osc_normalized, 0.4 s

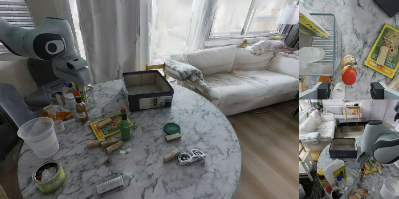R 537 120 206, 0 0 -100, 11 -99 0, 50. Camera 216 -516 568, 69 46 -56, 57 -82 3

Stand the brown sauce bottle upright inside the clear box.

[0.003, 0.000, -0.060, 0.000, 0.000, 0.000, -0.34]
